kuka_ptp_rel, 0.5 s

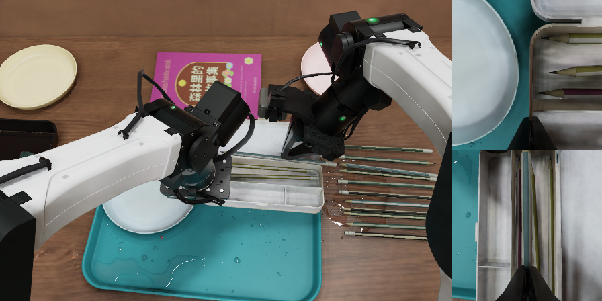R joints 13 116 96 -71 -31 -72, 353 -79 142, -14 49 -86, 98 -4 -18, 4. L joints -35 103 71 -47 -8 -31, 314 62 92, 23 1 -97, -5 -100 -2, 2. Camera 1 -14 729, 52 5 -85, 4 -100 -4

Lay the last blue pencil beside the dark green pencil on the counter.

R: PTP_REL {A1 -8.42, A2 -3.08, A3 -2.54, A4 -0.56, A5 1.87, A6 -8.92}
R: GRIP(1.1)
L: GRIP(0.0)
